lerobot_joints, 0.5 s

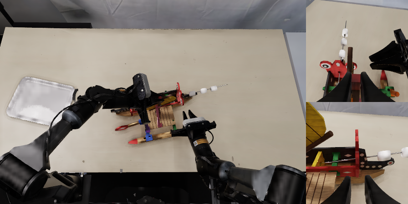R joints 62 82 -11 63 -51 -22, 253 -144 126, 90 19 -40, 21 -98 1, 16. L joints -31 90 -58 -75 41 97, 275 -33 233, 20 -84 -50, -97 -22 -1, 8. Camera 7 2 933, 34 -2 -94, 0 -100 2
{"right_j1.pos": 62.2, "right_j2.pos": 82.1, "right_j3.pos": -11.1, "right_j4.pos": 62.9, "right_j5.pos": -50.7, "right_j6.pos": -22.0, "right_grip.pos": 16, "left_j1.pos": -31.2, "left_j2.pos": 89.6, "left_j3.pos": -58.4, "left_j4.pos": -74.6, "left_j5.pos": 40.5, "left_j6.pos": 97.2, "left_grip.pos": 9}

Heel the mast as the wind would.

{"right_j1.pos": 62.2, "right_j2.pos": 82.1, "right_j3.pos": -11.1, "right_j4.pos": 62.9, "right_j5.pos": -50.7, "right_j6.pos": -22.0, "right_grip.pos": 16, "left_j1.pos": -26.5, "left_j2.pos": 94.4, "left_j3.pos": -65.5, "left_j4.pos": -70.6, "left_j5.pos": 48.2, "left_j6.pos": 90.0, "left_grip.pos": 0}
